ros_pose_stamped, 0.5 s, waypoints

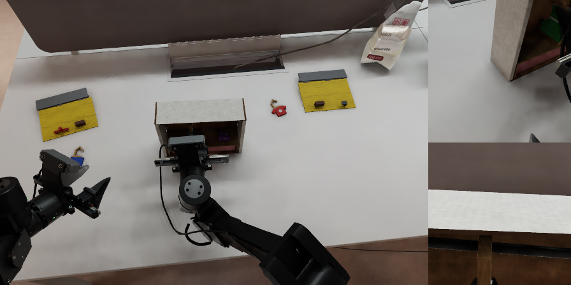R 553 34 118, 100 -3 6, -3 -100 1, 7. L 444 246 143, 73 -54 -42, -56 -82 10, 60. Camera 155 7 756, 50 -3 -87, -8 -100 0
right_pose: {position: {x: 0.5533, y: 0.0345, z: 0.1178}, orientation: {x: 0.687, y: -0.006, z: 0.727, w: 0.012}}
right_gripper: {position: 0.0066}
left_pose: {position: {x: 0.4444, y: 0.2459, z: 0.1432}, orientation: {x: 0.813, y: -0.222, z: 0.501, w: 0.197}}
left_gripper: {position: 0.0597}

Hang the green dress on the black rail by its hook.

right_pose: {position: {x: 0.5671, y: 0.0365, z: 0.1140}, orientation: {x: 0.688, y: -0.002, z: 0.726, w: 0.008}}
right_gripper: {position: 0.0000}
left_pose: {position: {x: 0.4608, y: 0.3043, z: 0.1008}, orientation: {x: 0.893, y: -0.117, z: 0.422, w: 0.104}}
left_gripper: {position: 0.0598}
